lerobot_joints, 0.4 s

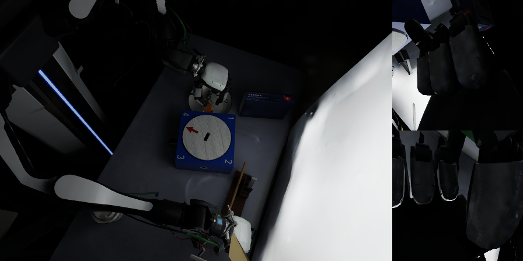R joints -15 -99 128 -1 -22 -60, 613 -140 59, -27 40 -88, -96 -10 25, 15, tips 44 94 69, 47 53 74, 26 77 10, 41 75 -2, 54 74 -18. L joints 38 -41 34 -84 -56 107, 392 235 122, 26 -66 -71, 93 36 1, 38, tips 39 -102 76, 40 -38 79, 23 -72 14, 36 -75 1, 53 -72 -12. Camera 560 -223 948, -18 37 -91, 90 44 0
{"right_j1.pos": -15.1, "right_j2.pos": -99.1, "right_j3.pos": 127.8, "right_j4.pos": -0.6, "right_j5.pos": -21.9, "right_j6.pos": -59.9, "right_grip.pos": 16, "right_thumb_x.pos": 43.9, "right_thumb_y.pos": 94.1, "right_thumb_z.pos": 69.1, "right_index_x.pos": 46.9, "right_index_y.pos": 52.6, "right_index_z.pos": 74.1, "right_middle_x.pos": 25.6, "right_middle_y.pos": 77.5, "right_middle_z.pos": 10.5, "right_ring_x.pos": 41.0, "right_ring_y.pos": 74.8, "right_ring_z.pos": -2.4, "right_little_x.pos": 54.0, "right_little_y.pos": 73.6, "right_little_z.pos": -18.2, "left_j1.pos": 37.8, "left_j2.pos": -41.3, "left_j3.pos": 34.4, "left_j4.pos": -83.6, "left_j5.pos": -56.5, "left_j6.pos": 107.4, "left_grip.pos": 40, "left_thumb_x.pos": 38.7, "left_thumb_y.pos": -102.0, "left_thumb_z.pos": 75.9, "left_index_x.pos": 39.6, "left_index_y.pos": -38.0, "left_index_z.pos": 79.3, "left_middle_x.pos": 23.4, "left_middle_y.pos": -72.4, "left_middle_z.pos": 14.5, "left_ring_x.pos": 36.4, "left_ring_y.pos": -74.7, "left_ring_z.pos": 0.7, "left_little_x.pos": 52.6, "left_little_y.pos": -72.3, "left_little_z.pos": -11.8}

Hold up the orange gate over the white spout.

{"right_j1.pos": -15.2, "right_j2.pos": -99.4, "right_j3.pos": 128.3, "right_j4.pos": -1.8, "right_j5.pos": -22.3, "right_j6.pos": -58.8, "right_grip.pos": 0, "right_thumb_x.pos": 44.2, "right_thumb_y.pos": 94.3, "right_thumb_z.pos": 68.9, "right_index_x.pos": 47.0, "right_index_y.pos": 52.3, "right_index_z.pos": 74.2, "right_middle_x.pos": 25.6, "right_middle_y.pos": 77.5, "right_middle_z.pos": 10.5, "right_ring_x.pos": 41.0, "right_ring_y.pos": 74.8, "right_ring_z.pos": -2.4, "right_little_x.pos": 54.0, "right_little_y.pos": 73.5, "right_little_z.pos": -18.2, "left_j1.pos": 37.8, "left_j2.pos": -41.3, "left_j3.pos": 34.4, "left_j4.pos": -83.6, "left_j5.pos": -56.5, "left_j6.pos": 107.4, "left_grip.pos": 47, "left_thumb_x.pos": 38.8, "left_thumb_y.pos": -101.3, "left_thumb_z.pos": 75.8, "left_index_x.pos": 39.6, "left_index_y.pos": -38.7, "left_index_z.pos": 79.1, "left_middle_x.pos": 23.4, "left_middle_y.pos": -72.4, "left_middle_z.pos": 14.5, "left_ring_x.pos": 36.4, "left_ring_y.pos": -74.7, "left_ring_z.pos": 0.7, "left_little_x.pos": 52.6, "left_little_y.pos": -72.3, "left_little_z.pos": -11.8}
